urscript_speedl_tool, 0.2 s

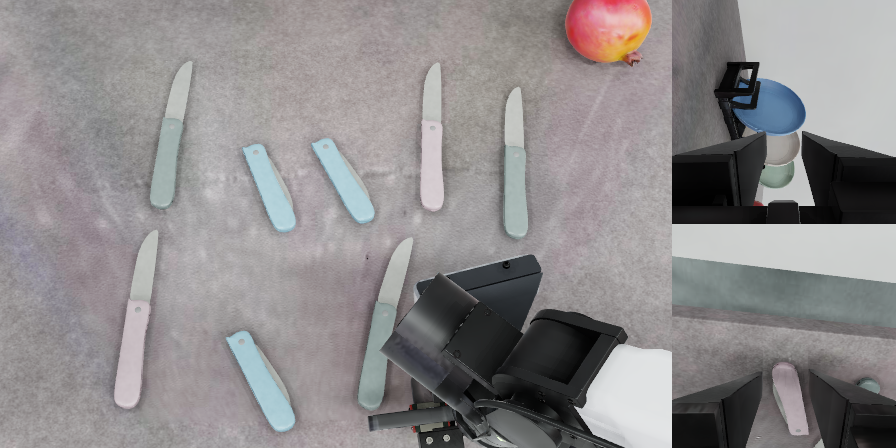R 117 695 151, -2 99 17, -99 0 -13, 34. L -317 582 357, 36 1 93, 0 -100 1, 26. Camera 723, 2 91 41, 100 -2 0

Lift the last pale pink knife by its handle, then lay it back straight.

speedl(in_tool([0.006, -0.001, 0.023, 0.00, 0.00, 0.00]), a=5) # right
rq_move(158) # right
speedl(in_tool([0.003, 0.002, 0.001, 0.00, 0.00, 0.00]), a=5) # left
rq_move(183) # left
